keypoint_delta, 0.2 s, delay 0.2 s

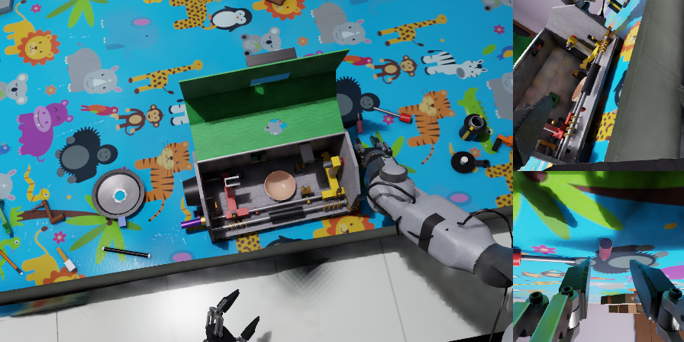R 279 1337 600, -5 65 76, -100 0 -7, 37. L -16 1300 175, 61 11 78, 43 78 -46, 99. Camera 1605, 0 93 36, 100 0 0

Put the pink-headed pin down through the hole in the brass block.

R500519525504499501495499500 L500500500502503498498496502
